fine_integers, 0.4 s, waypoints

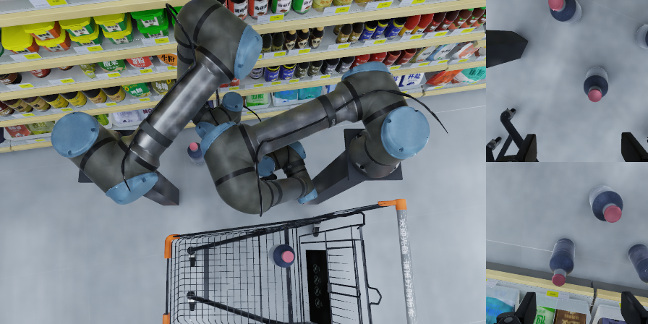R 101 -75 -1005, 30 3 -95, -30 95 -7, 79. L 150 56 -945, -22 10 -97, 53 -83 -20, 79. Camera -261 6 474, 23 -1 -97, -1 -100 1
10086,-7491,-100466,-4516,28015,-283,7861,14975,5576,-94539,-28480,-8503,2707,7872

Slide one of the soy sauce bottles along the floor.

8022,-3138,-113731,-7751,28155,948,7860,14552,2414,-110229,-29501,-9243,3119,7821
